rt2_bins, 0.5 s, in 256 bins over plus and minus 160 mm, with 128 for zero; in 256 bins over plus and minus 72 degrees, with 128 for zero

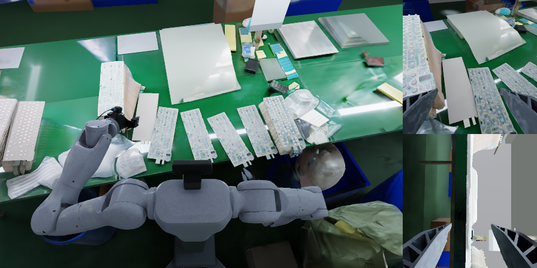R 280 -265 6, 92 40 0, 0 0 100, 51. L 450 293 283, 76 -23 -60, -27 -96 3, 83. Camera -198 -6 1216, 51 -3 -86, -2 -100 2

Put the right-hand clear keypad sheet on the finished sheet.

0 162 145 128 129 128 128 199 128 128 128 128 128 128 0
